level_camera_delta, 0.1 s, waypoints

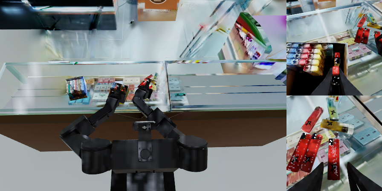R 52 1153 702, 33 71 63, 89 0 -46, 41. L -139 1098 648, 26 57 78, 95 0 -31, 9. Camera 1181, 1 87 49, 100 -1 0

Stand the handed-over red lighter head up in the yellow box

R499505500500500500502 L501512498498500500491
